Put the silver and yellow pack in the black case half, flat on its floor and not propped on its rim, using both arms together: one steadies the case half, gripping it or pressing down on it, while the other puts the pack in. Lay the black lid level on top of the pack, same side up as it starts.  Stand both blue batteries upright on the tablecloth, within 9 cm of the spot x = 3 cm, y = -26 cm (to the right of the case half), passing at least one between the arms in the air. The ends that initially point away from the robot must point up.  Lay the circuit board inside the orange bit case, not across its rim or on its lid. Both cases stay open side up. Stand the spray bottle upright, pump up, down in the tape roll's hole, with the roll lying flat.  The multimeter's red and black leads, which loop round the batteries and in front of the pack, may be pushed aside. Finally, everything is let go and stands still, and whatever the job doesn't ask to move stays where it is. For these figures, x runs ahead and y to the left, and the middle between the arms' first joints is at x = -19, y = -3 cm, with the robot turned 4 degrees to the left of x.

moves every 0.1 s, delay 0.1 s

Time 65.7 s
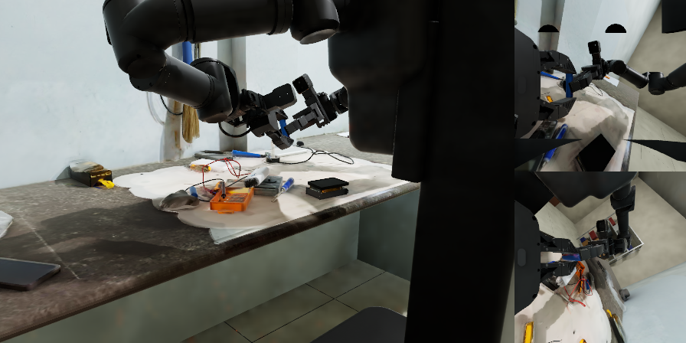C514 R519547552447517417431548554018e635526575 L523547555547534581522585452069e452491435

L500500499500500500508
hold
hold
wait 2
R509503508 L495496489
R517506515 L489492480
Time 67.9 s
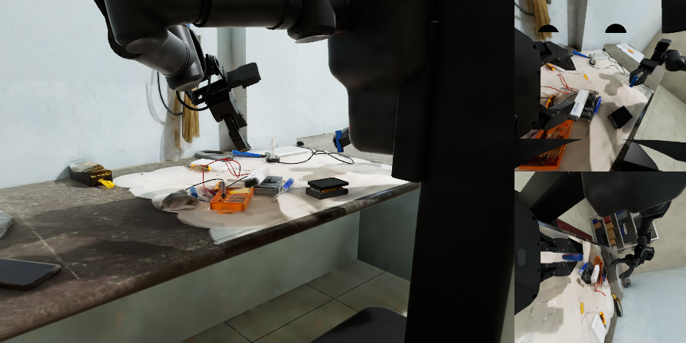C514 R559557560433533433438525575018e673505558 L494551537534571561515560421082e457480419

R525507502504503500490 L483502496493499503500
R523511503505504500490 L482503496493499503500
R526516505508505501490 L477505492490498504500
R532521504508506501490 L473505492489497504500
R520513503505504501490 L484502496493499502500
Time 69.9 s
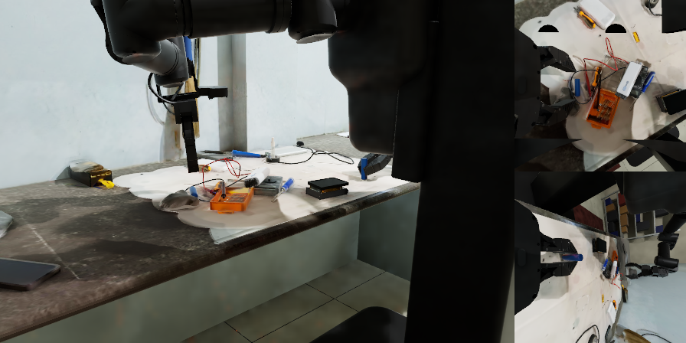C514 R579578562424543451448505585018e676509536 L460568523508599506517505402073e450484438

L499507498497499501500
L499507499497500501500
L500505499
L500502499
hold
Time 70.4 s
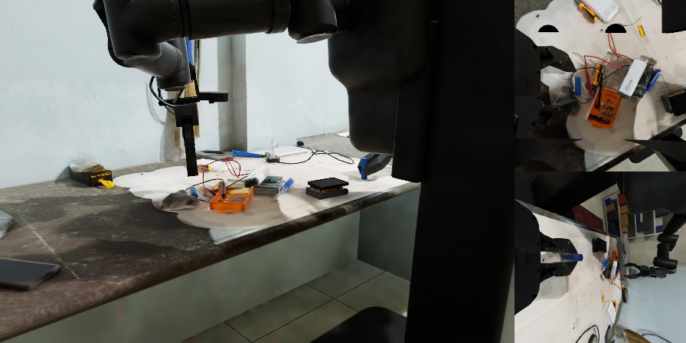C514 R579578562424543451448505585018e676509536 L459571522506600502517500402073e450485441

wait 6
R500500500500500500523
R500500500500500500523
R500500500500500500520
R500500500500500500508
hold
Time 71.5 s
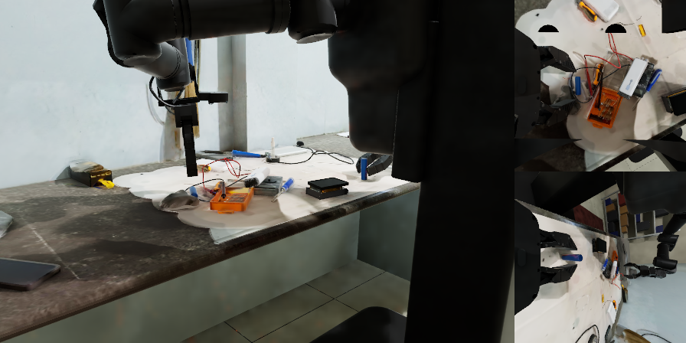C514 R579578562424543451448505585038e676509536 L459571522507600501517500402073e450485441

hold
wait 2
R502489501 L502509501500498500500
R504478502 L504517501500497500500
R506470502 L505521500
R507467502 L504520500500498499500
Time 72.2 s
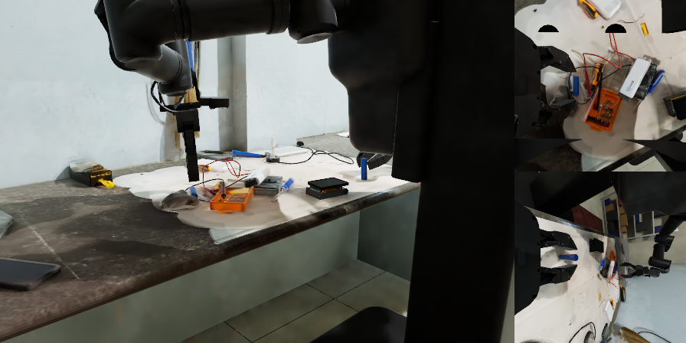C514 R579572563424543451448505585039e678506536 L460575522506600501520500402073e450487441

R507466502 L503520500
R493471501497498499500 L502518500
R479475499494496498500 L501515500
R476479499495496499500 L500511501
R472486499494496499500e493506527 L500506501500500500460
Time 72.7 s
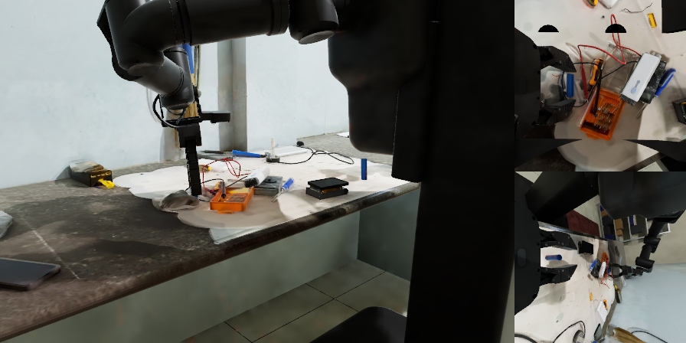C514 R576557563426541446446511583039e681499540 L461584522507600501521500402073e450489443

R467492499492495499500 L501502501500500500460
R463492498492494499500 L501500501500500500460
R477496499496497499500 L501500501500500500460
R478496499496497499500 L501500501500500500460
R470495497492496498500 L501500501500500500460
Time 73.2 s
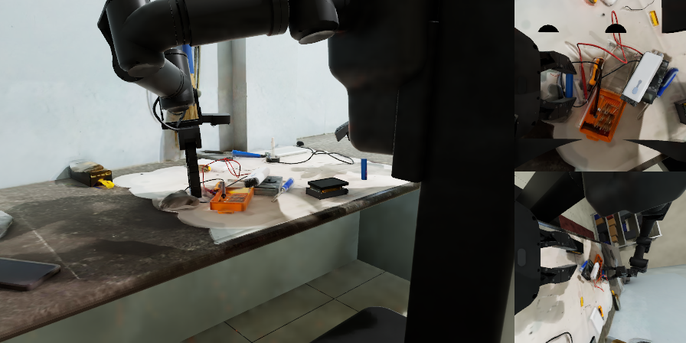C514 R562552563431536437441522577039e675502555 L461585522507600501522500402062e450490444

R464493498492494498500
R477496499495496499500
R476496500496497500500
R469496499493496499500
R463492499492495499500
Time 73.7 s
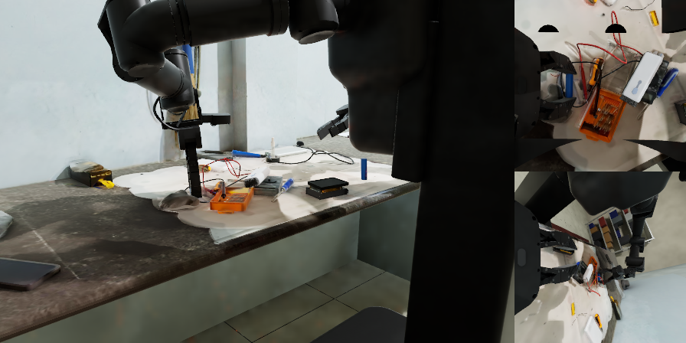C514 R548550561437530428436533569039e665506569 L461585522507600501522499402062e450490444

R475493500495497500500
R477493500495497500500
R476496498494497499500
R474494498494497500500
R479495499495498500500
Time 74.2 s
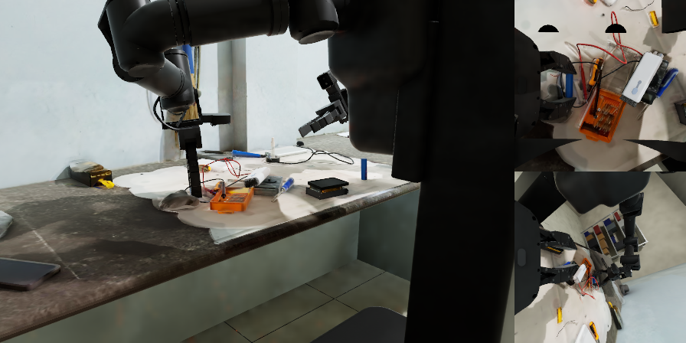C514 R535547561443523421433542561039e652516575 L461585523507600501522499402062e450490444

R482497500497498500500
R490499499
R491499499498499500500
R492500499497499499500
R491499498
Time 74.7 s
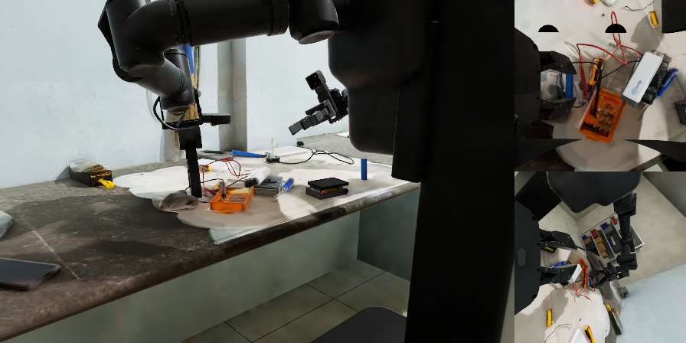C514 R529546561445519419431545557039e643520577 L461585523507600501522500402062e450490444

R492499499498499500500
R493500499
R493501499498499499500
R493500498
R495500499
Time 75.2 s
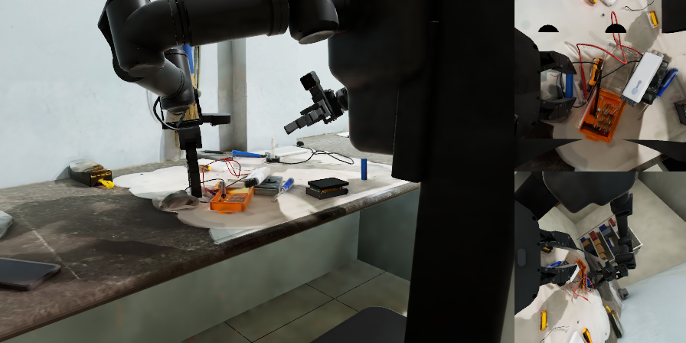C514 R525545560446517417431547555039e639521578 L461585523507600501522500402062e450490444

R498501499
R499502499
R499502499
R499502499
R499502499
R499502499
R500502498
R500501499
hold
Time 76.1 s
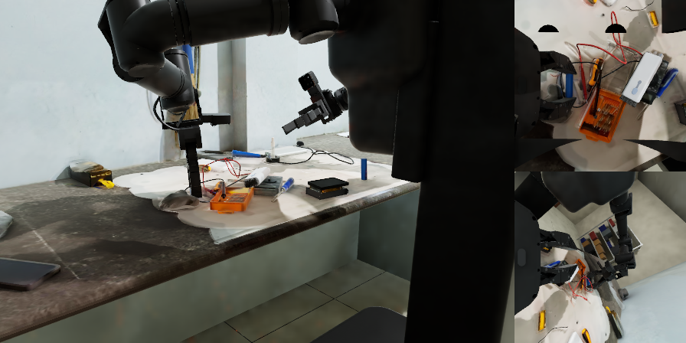C514 R525545560447517417431547554039e638522578 L461585523507600501522500402062e450490444

hold
L500488500
L500475500501500500490
L500458505509501498490
L502449507515502496490
L507451509518503495490
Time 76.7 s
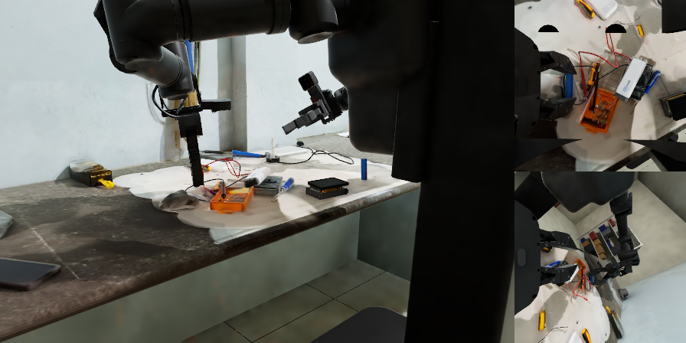C514 R525545560447517417431547554039e638522578 L463574523511599508520506402062e450486438

L513456512519504495490
L521466514519504495490
L527474516519503495490
L532484514516503494490
L532491514513503495490
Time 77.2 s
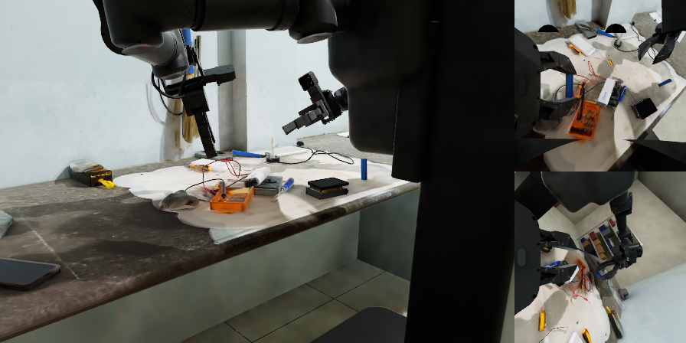C514 R525545560447517417431547554039e638522578 L473556530521589540517537408062e454481424

L528495512511503496490
L529496511511503496490
L530496513512502496490
L529496512511503496490
L529496511511503496490
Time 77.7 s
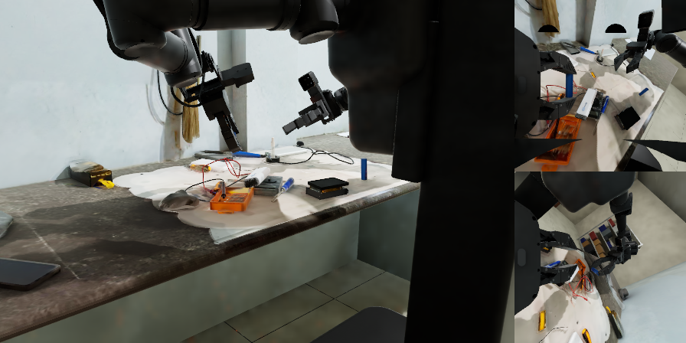C514 R525545560447517417431547554039e638522578 L487553538529577556516554417062e455481421

L531495513513503496490
L531496511511503496490
L531497512511503495490
L533496514513503495490e500516507
L530497512511503496490e500517507
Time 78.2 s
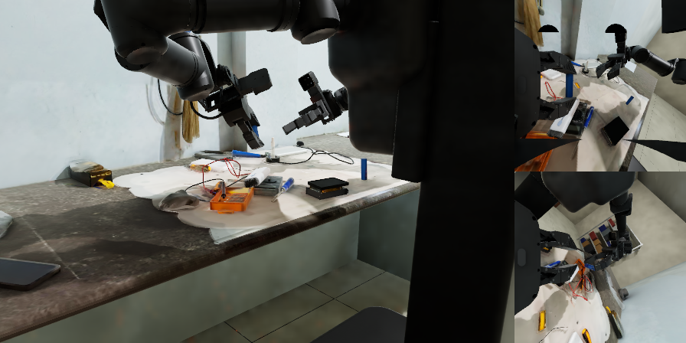C514 R525545560447517417431547554039e638522578 L502550545537561570517570431062e455484423

L528496511510502496490
L524496510509502496490
L521498508507502497490
L515499507506502498490
L511499506505501498490
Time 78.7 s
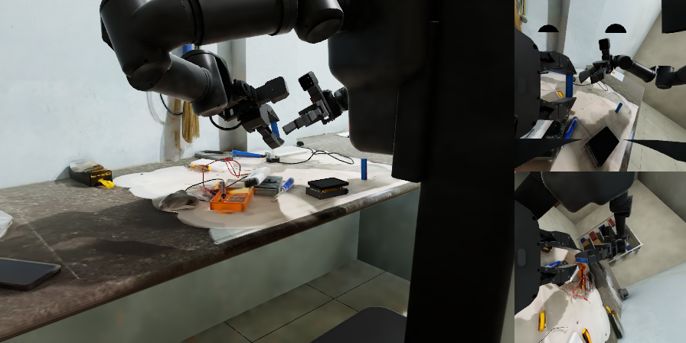C514 R525545560447517417431547554039e638522578 L517547551544543579520581445062e455492427

L505501503
L504501503502500500490
L504500504503500500490
L505500504503501499490
L504500503
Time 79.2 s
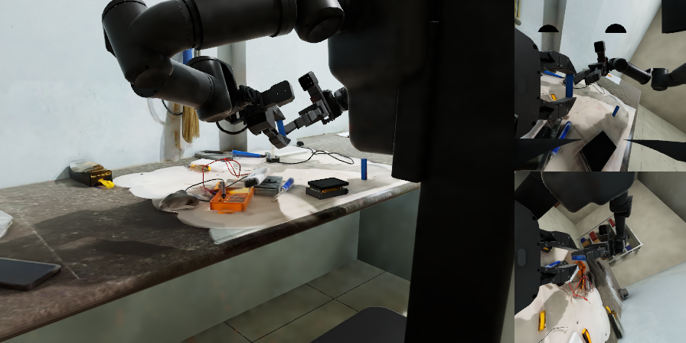C514 R525545560447517417431547554039e638522578 L521547553546537581521584449062e455494429

L504500503502500500490
L505500503503500500490
L505500502
L502500502
hold
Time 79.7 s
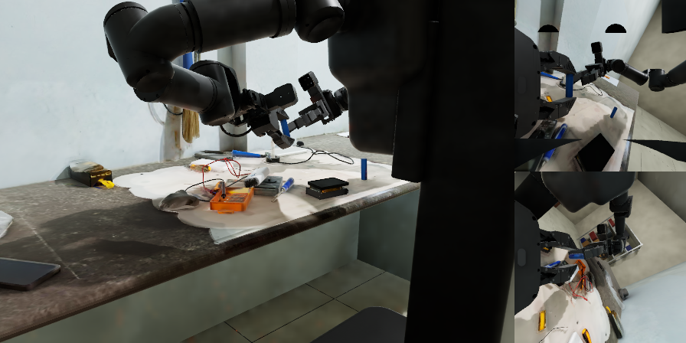C514 R525545560447517417431547554039e638522578 L523547554547534581521585452062e455496431

hold
hold
R498503492
R496506486
R496507484
R498504490
